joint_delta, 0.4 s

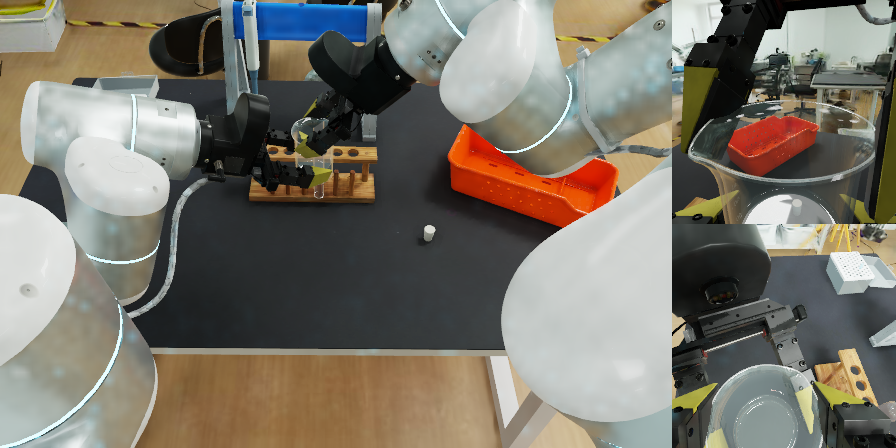R joints -134 62 -10 137 -11 82 8, 652 41 284, 9 64 -76, 99 -14 0, 62. L joints 84 74 40 131 24 83 12, 652 28 234, 24 -90 -37, -97 -26 0, 55. Camera 40 21 820, 64 -2 -77, -1 -100 2

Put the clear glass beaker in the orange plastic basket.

R500500500500500500500485 L500500500500500500500530
